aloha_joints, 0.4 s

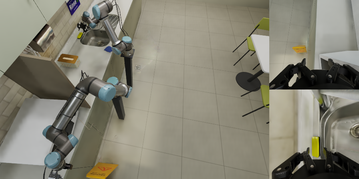R joints 59 -59 103 -162 -73 -118, 714 -497 82, 53 1 -85, -85 -1 -53, 58. L joints 162 -57 72 -118 -99 157, 151 1064 200, 22 18 -96, 97 5 24, 88. Camera -353 928 1293, 10 -47 -87, -98 -21 0
[2.829, -1.001, 1.252, -2.062, -1.730, 2.740, 1.00, 1.021, -1.029, 1.797, -2.827, -1.278, -2.060, 0.67]

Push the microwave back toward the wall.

[2.821, -0.988, 1.253, -2.065, -1.690, 2.729, 1.00, 1.021, -1.029, 1.797, -2.827, -1.278, -2.060, 0.66]
